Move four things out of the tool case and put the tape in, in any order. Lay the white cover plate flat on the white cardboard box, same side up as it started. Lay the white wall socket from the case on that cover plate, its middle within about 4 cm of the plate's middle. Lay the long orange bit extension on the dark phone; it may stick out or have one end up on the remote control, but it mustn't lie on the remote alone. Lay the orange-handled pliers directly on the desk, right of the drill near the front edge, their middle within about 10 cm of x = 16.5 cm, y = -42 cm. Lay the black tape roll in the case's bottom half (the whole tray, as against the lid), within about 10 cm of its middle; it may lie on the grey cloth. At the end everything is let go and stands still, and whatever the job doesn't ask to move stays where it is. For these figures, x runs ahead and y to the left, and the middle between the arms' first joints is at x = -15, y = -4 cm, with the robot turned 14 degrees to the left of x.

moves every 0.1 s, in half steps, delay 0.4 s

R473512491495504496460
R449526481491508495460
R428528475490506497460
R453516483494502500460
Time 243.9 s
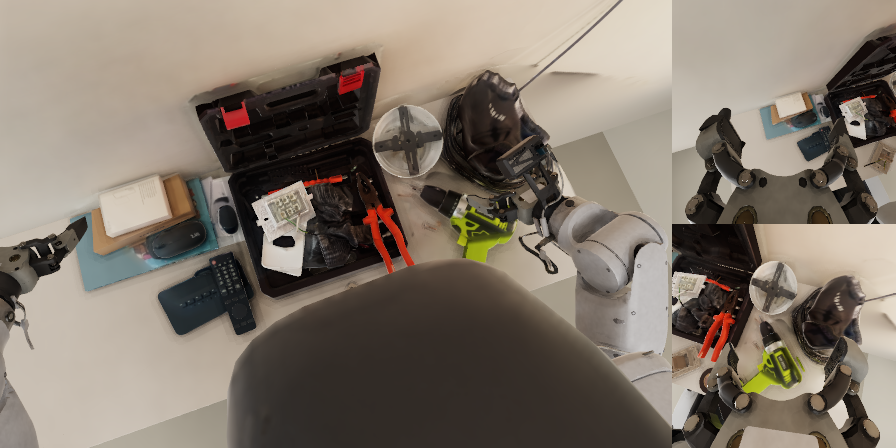C576 R572707324454560565581500558122e603691208 L403666296496557582600500504121e418677183

R452516485492502499460
R447524483489508494460
R426526476490506497474
R451514484494502500487
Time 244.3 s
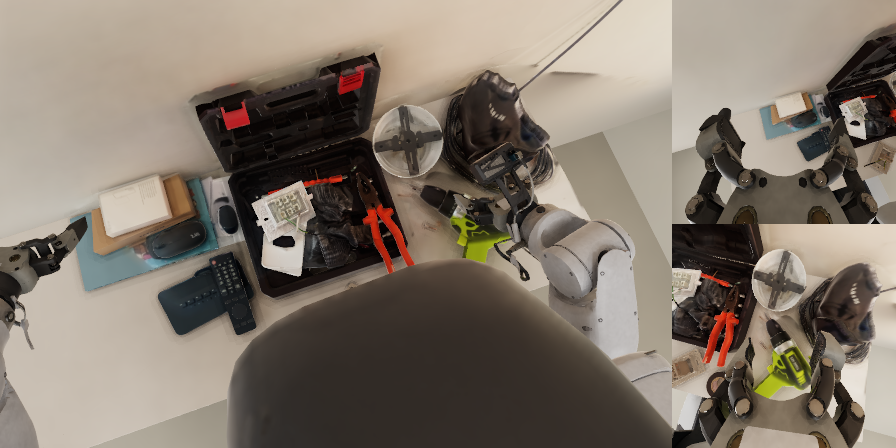C576 R564712321459565564584500554073e598692206 L403666296496557582600500504121e418677183

R453516483492504499500
R447524483491508495500
R426528476489506496500
R451518484494502500500
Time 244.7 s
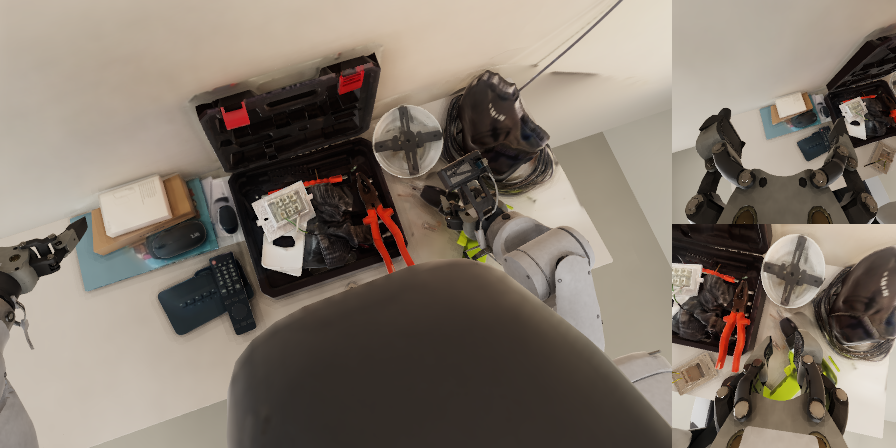C576 R555716318464570562587500550028e593693206 L403666296496557582600500504121e418677183

R452516485494504500500
R447526481489508494500
R430528475489506496500
R452516487494502500500
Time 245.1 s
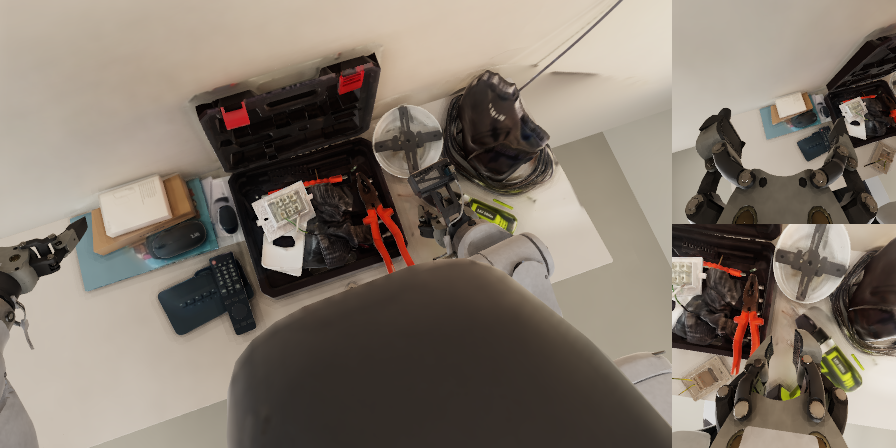C576 R545721314470575559589500546027e587694206 L403666296496557582600500504121e418677183

R460514487494502500500
R468514490494504498500
R464514488494502498500
R471510491496504499500
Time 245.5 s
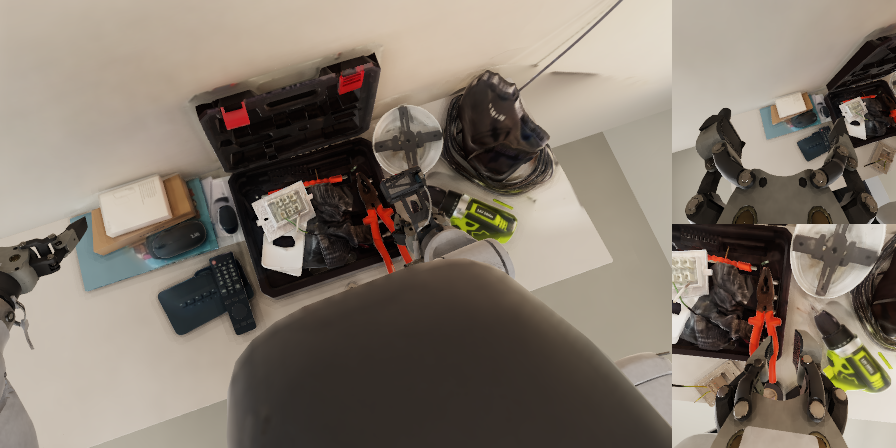C576 R536726311475579556591499541027e581695207 L403666296496557582600500504121e418677183

R475508492496502499500
R480506491
R485506495498502499500
R487506496
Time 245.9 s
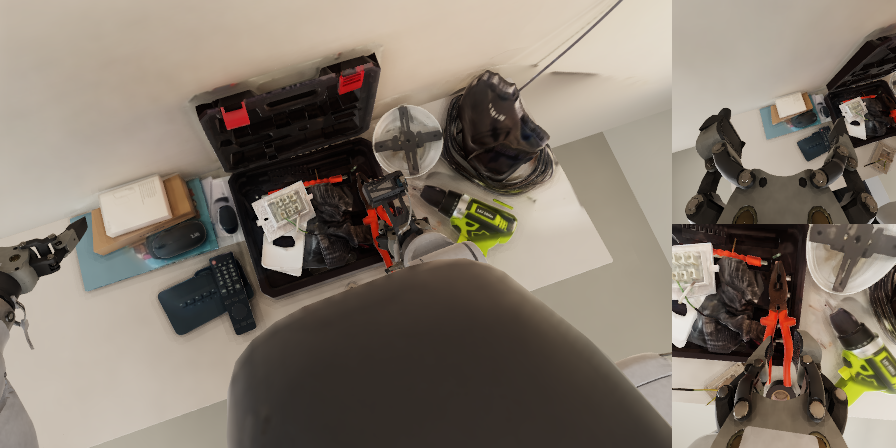C576 R530728309478582553592499539027e577695207 L403666296496557582600500504121e418677183

R487504496497502501500
R487504496
R487504496498500499500
R492502498
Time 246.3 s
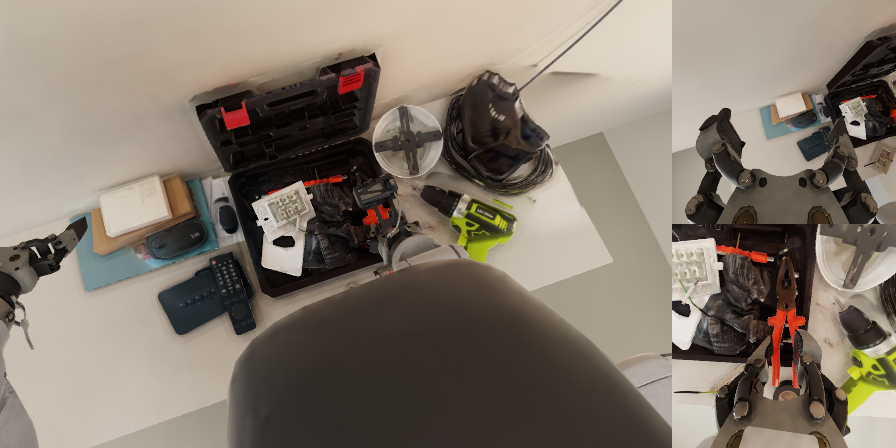C576 R527730308480583552593499537027e574695207 L403666296496557582600500504121e418677183

R496500501
hold
hold
hold
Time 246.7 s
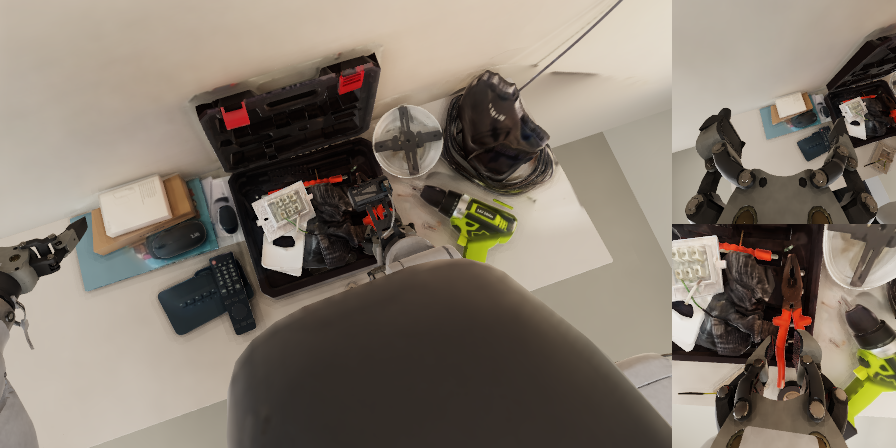C576 R525731307480583551593499537027e573695207 L403666296496557582600500504121e418677183

R498512499
R496522499
R499526497
R503518497
R503514499
R502514501
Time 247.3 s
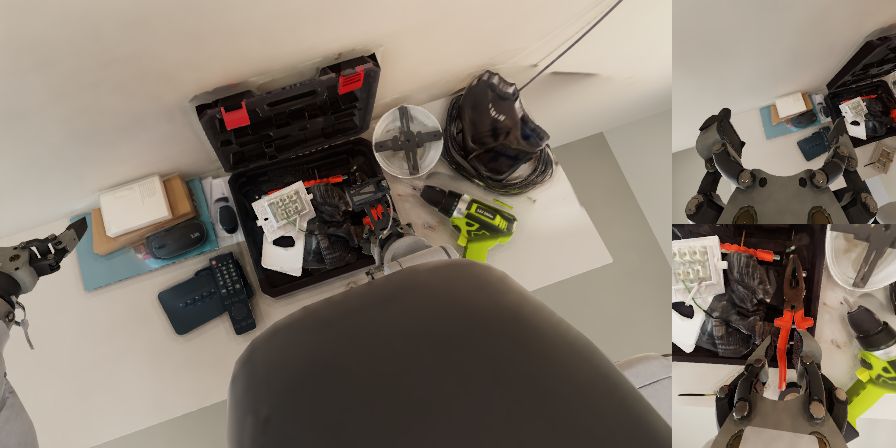C576 R524732307480583552593500537027e573695208 L403666296496557582600500504121e418677183

R503516499
R503514499e513504506
R503514499498502499500e512504508
R500512500
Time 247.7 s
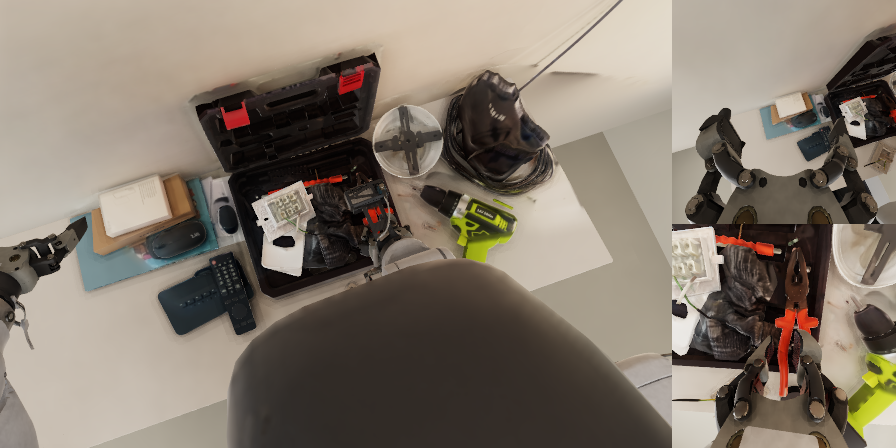C576 R523735307480583551593500537027e573695207 L403666296496557582600500504121e418677183

R500508500
R500504500
hold
hold
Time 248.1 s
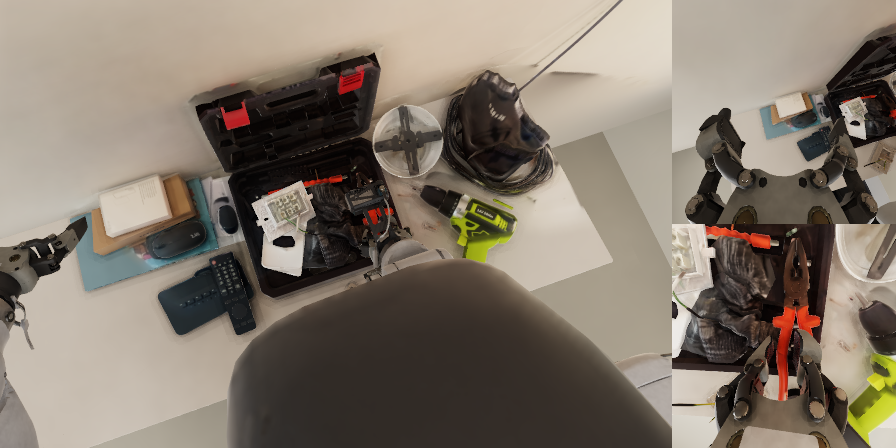C576 R524738307480584551593500536027e575695208 L403666296496557582600500504121e418677183

hold
R500502500500500500473
R500502500500500500473
R498500499500500500484
R501500498500500500485
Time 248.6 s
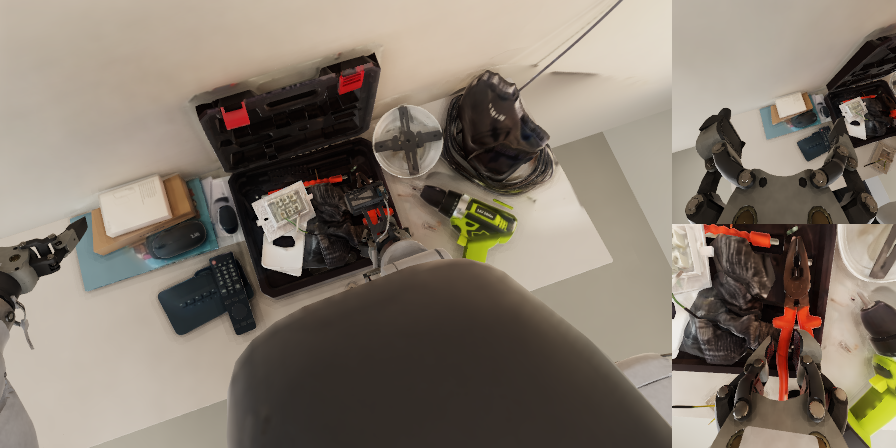C576 R524738307480584551593500536027e575695208 L403666296496557582600500504121e418677183

R500500500500500500485
R500500500500500500485
hold
hold
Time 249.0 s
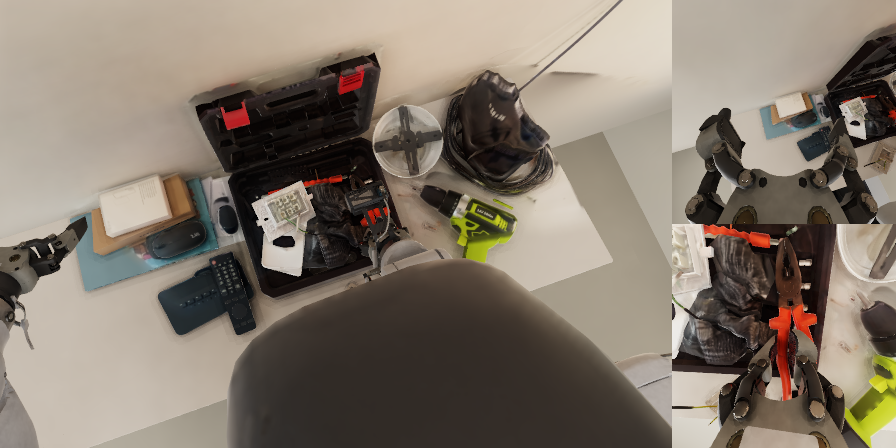C576 R524739307480584551593500536015e575695208 L403666296496557582600500504121e418677183

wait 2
R503464499
R504430499
R518422508
R535436509505504504490
R561464507504512501490
R572482504504516501490
R577490502502516501490
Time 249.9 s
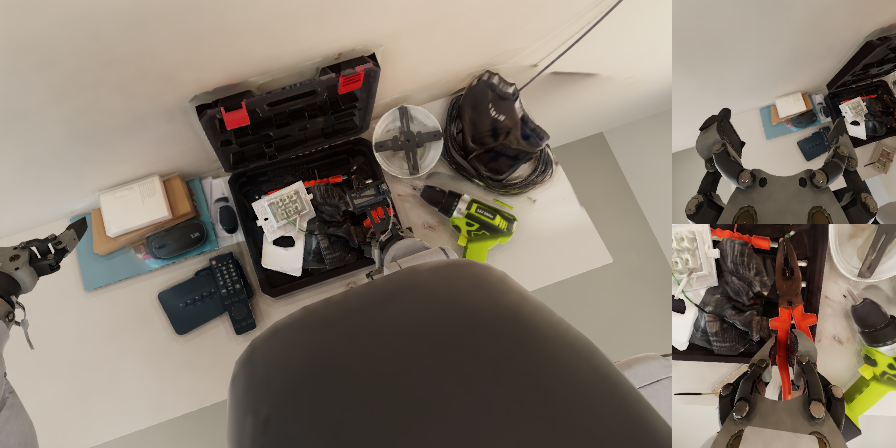C576 R525732306481585549593500537015e575695208 L403666296496557582600500504121e418677183

R550492501502510501490e503492478
R551494504502510501490e501490477
R562496503503512503490
R581498503504514501490
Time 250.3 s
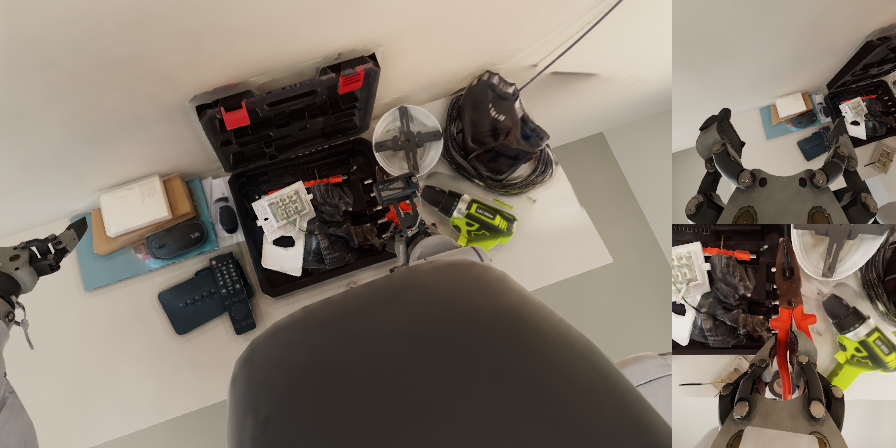C576 R536725306483584552596501530015e577694206 L403666296496557582600500504121e418677183

R552498500503510499490
R553496505503510499490
R563496508504512501490
R581496509504514499490
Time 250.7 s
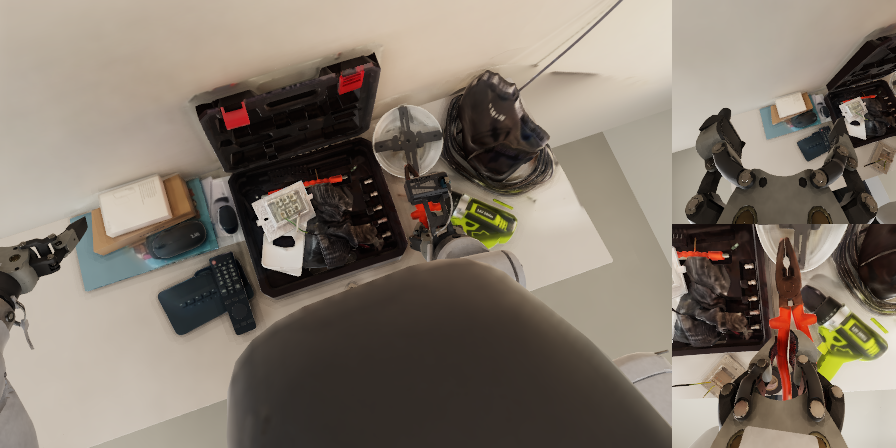C576 R547725306486583554597502523015e579692201 L403666296496557582600500504121e418677183

R551496504502508501490
R553496506503510499490
R564496510504512501490
R580496511504514499490
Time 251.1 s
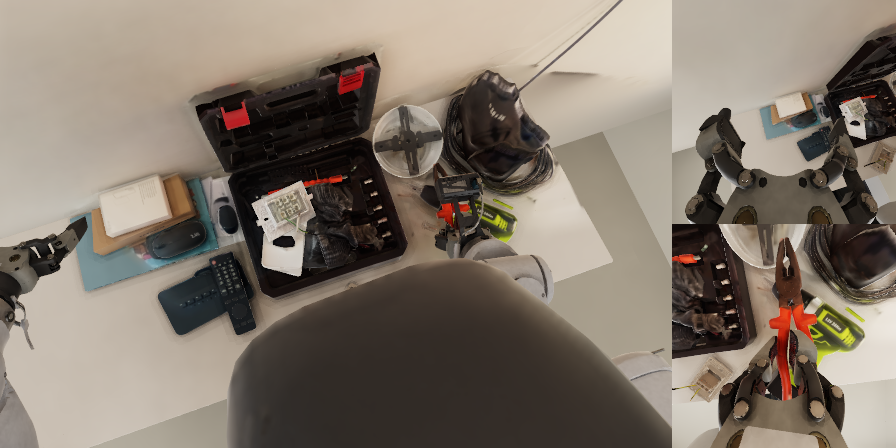C576 R559726307490583555599502515015e582691198 L403666296496557582600500504121e418677183

R552494508503508499490
R550494501503508499490
R564496498504512501490
R582496495503514499490
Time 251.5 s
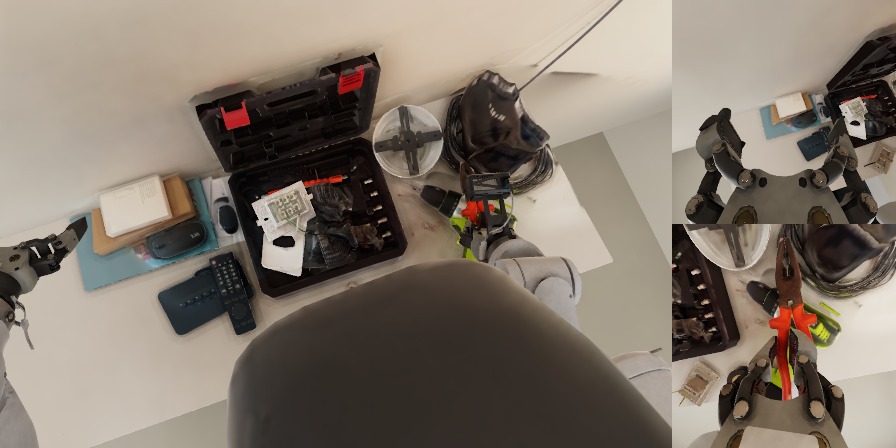C576 R570726307493582556600503508015e583690196 L403666296496557582600500504121e418677183

R554496496503510499490
R553496498503510499490
R564496498501510503490
R581498497502514501490e523494495
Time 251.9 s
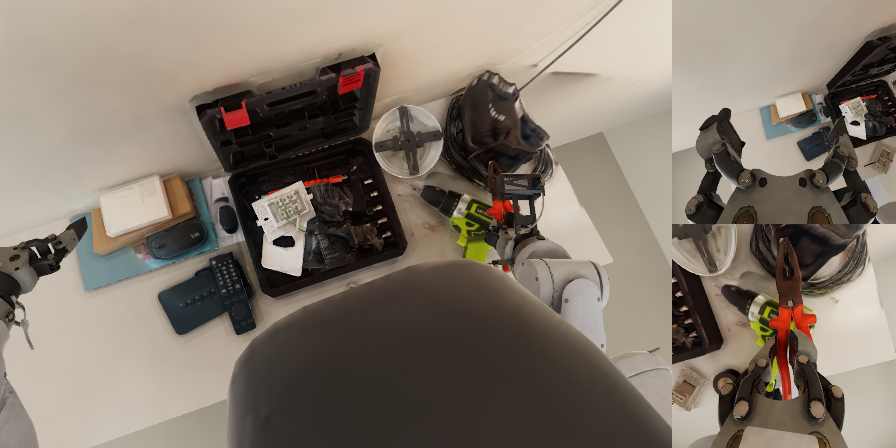C576 R582726307496582557600503501015e585689195 L403666296496557582600500504121e418677183

R555498499503510499490e521494494
R553504498503510497490
R563508499504512501490
R574512499502514501490
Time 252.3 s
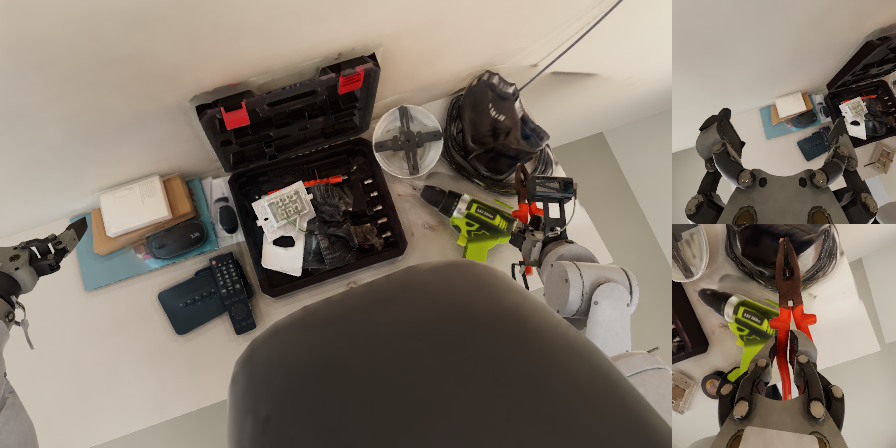C576 R593726306499582558600505494015e587688193 L403666296496557582600500504121e418677183

R560530496501510498490
R543546497503506499490
R530546493
R518542491
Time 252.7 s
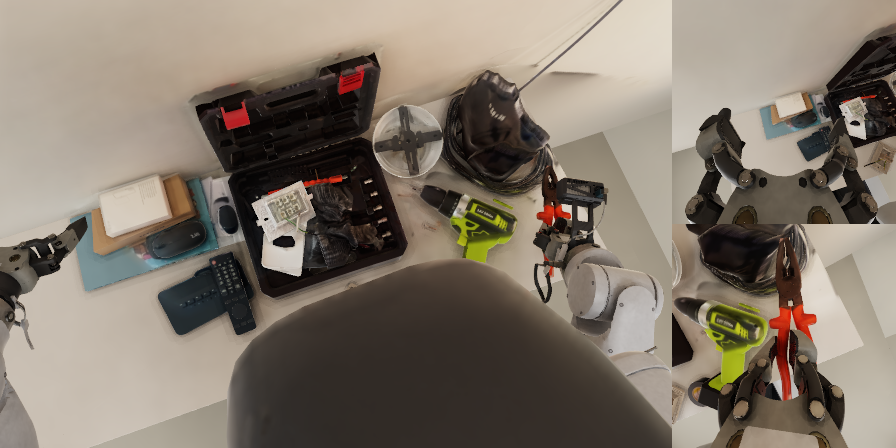C576 R605728305503581558599506487015e589687193 L403666296496557582600500504121e418677183

R510536495
R503532497
R501526498
R501520498
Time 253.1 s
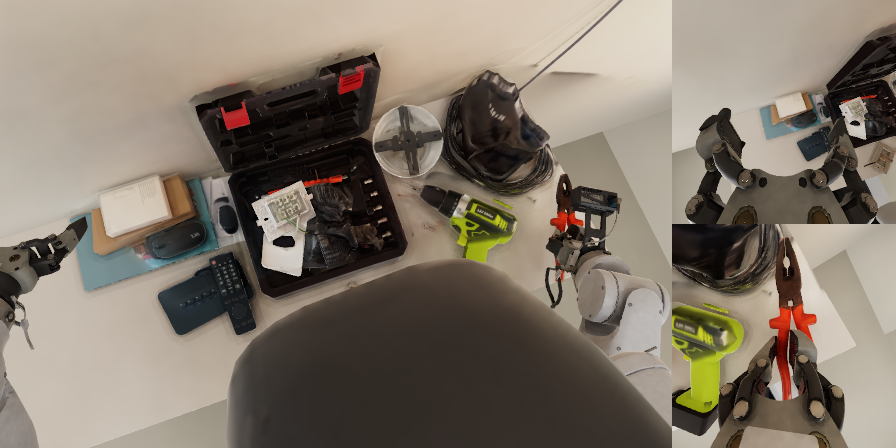C576 R613737304506581559598505483015e589687192 L403666296496557582600500504121e418677183

R501516498
R500512500
R499510502
R501508503
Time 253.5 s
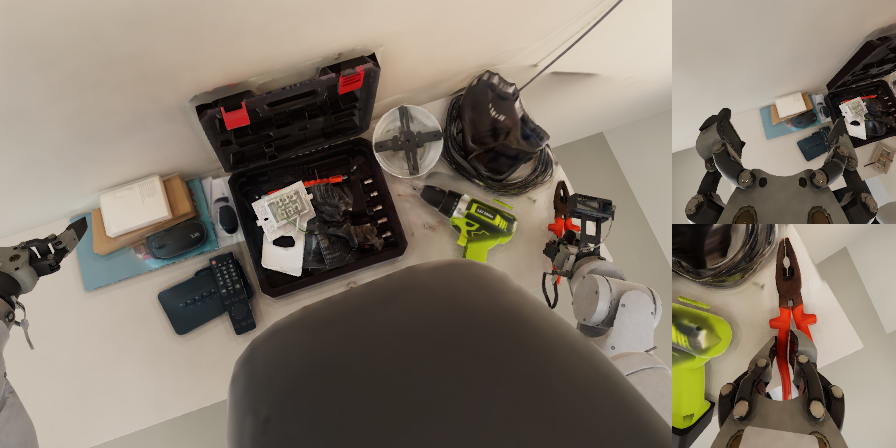C576 R614743303506581559598505483015e589686192 L403666296496557582600500504121e418677183

R499508502
R499508502
R499504502
hold
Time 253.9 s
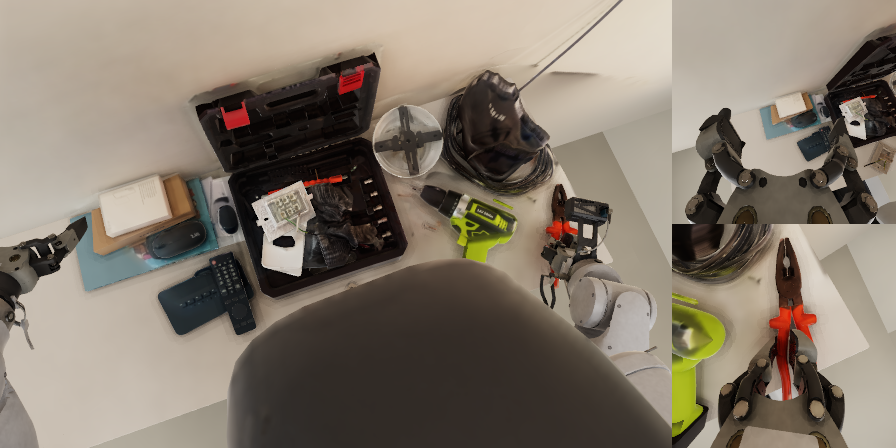C576 R614746303506581558598505483015e588686191 L403666296496557582600500504121e418677183

R501496504
R501496504
R499496504
R499496504
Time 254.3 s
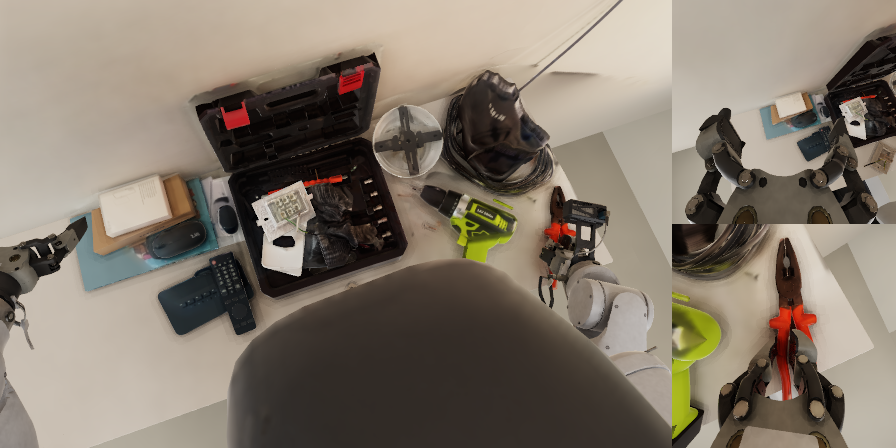C576 R614748302506581558598505483015e588686191 L403666296496557582600500504121e418677183

R499496502
hold
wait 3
R500500500500500500514
R500500500500500500511
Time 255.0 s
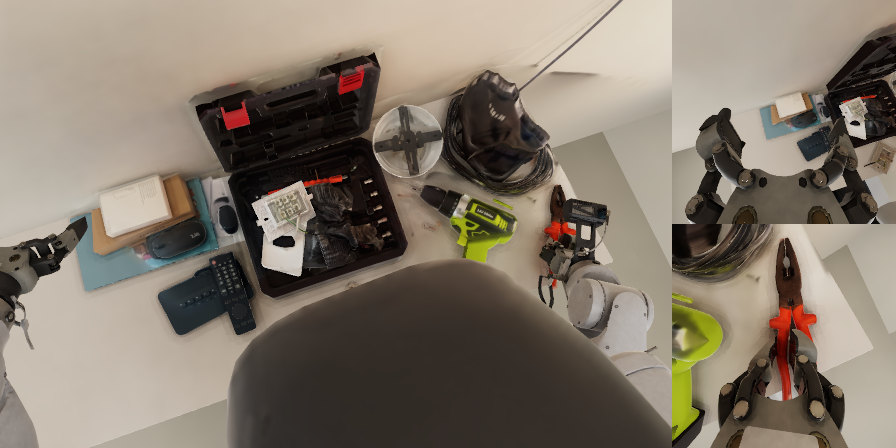C576 R614747303506581559598505483015e588686191 L403666296496557582600500504121e418677183

R500502500500500500509
R501504498
R501504498
hold
hold
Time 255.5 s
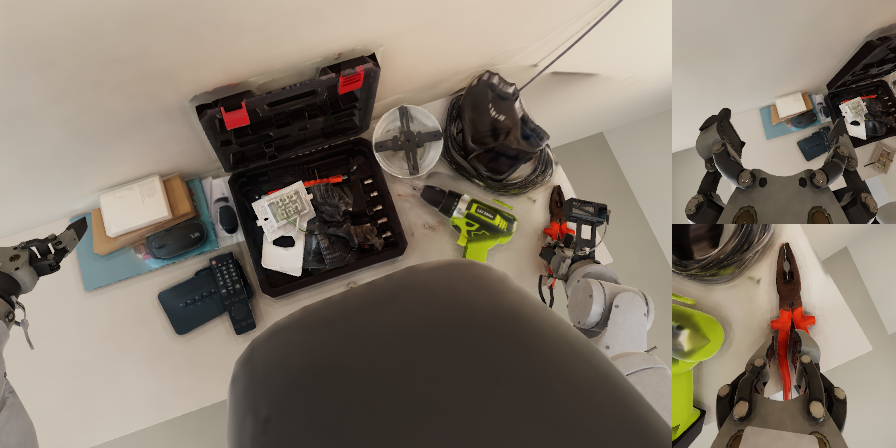C576 R614747303506580559598505483023e588686191 L403666296496557582600500504121e418677183

hold
R499462502
R501424504
R503402509
R503404509
R504442508
R504476506
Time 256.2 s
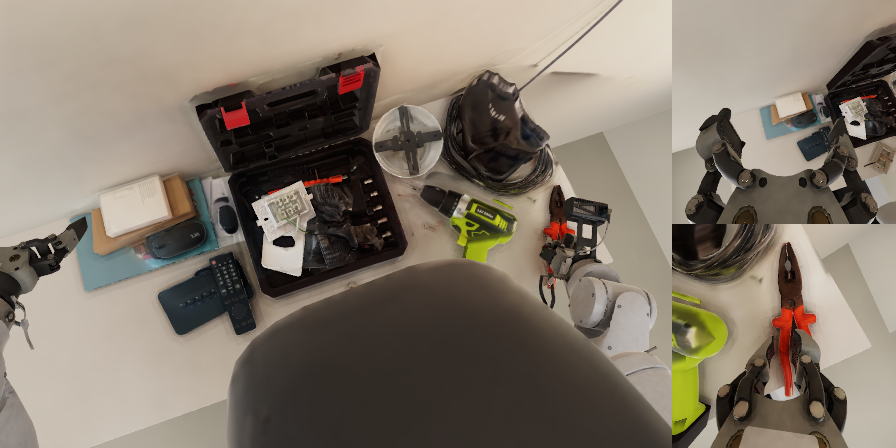C576 R613743303505581558598506483024e588686191 L403666296496557582600500504121e418677183

hold
hold
hold
hold
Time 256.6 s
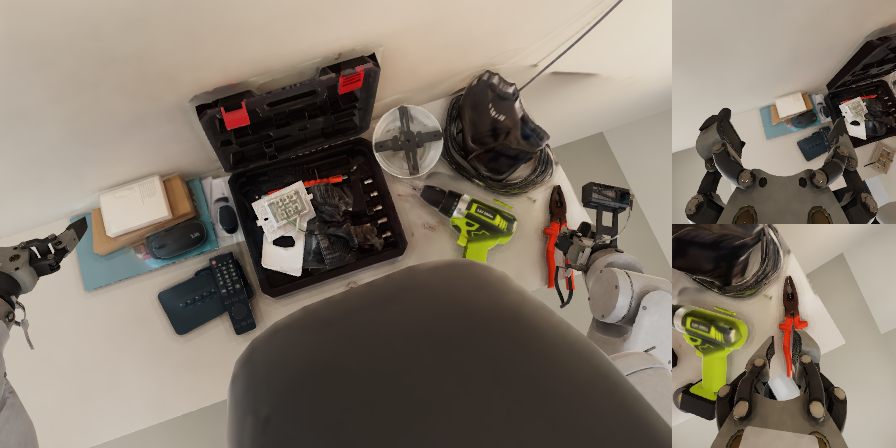C576 R613729304506580559598505483024e591686192 L403666296496557582600500504121e418677183

L523518505492508504460
L547536511485518508460
L547536511486518510460e464464488
L545536510486518510472e456454488
L552546508482520511483
L548538509485516508494
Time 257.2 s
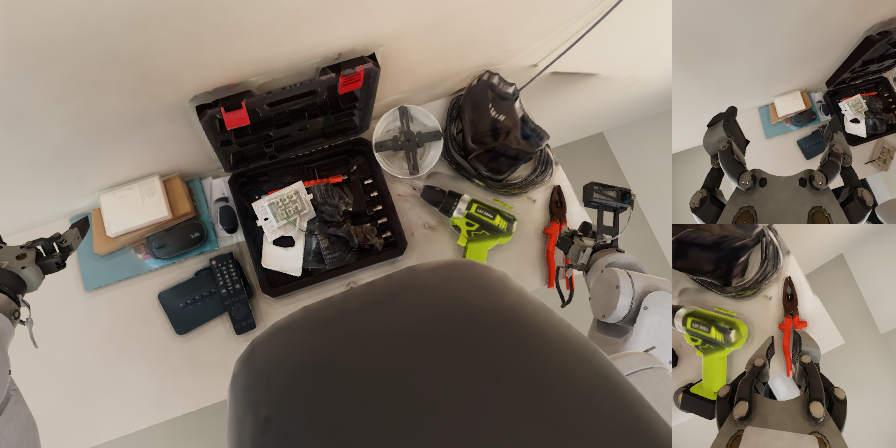C576 R614729304506580559598505483024e591686192 L406668297498560580600502500099e417676183

L545536510484518510500e469466517
L551540512484520512500e465460524
L543536510486516510500
L545534510487516508500
